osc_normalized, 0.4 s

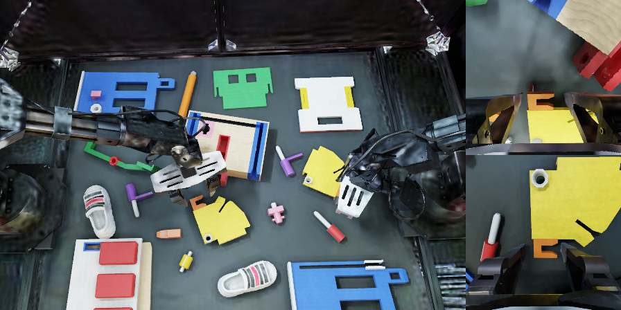R 2 -270 33, -6 -5 -100, 88 -48 -3, 48. L 8 66 39, -16 -7 -98, 34 -94 1, 48. Camera -231 -17 837, 39 0 -92, -3 -100 -1

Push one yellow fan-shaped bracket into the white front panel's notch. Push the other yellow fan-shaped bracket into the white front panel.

[0.008, 0.013, 0.000, 0.000, 0.000, 0.000, -0.55, 0.000, 0.012, -0.020, 0.006, 0.001, 0.004, -0.54]
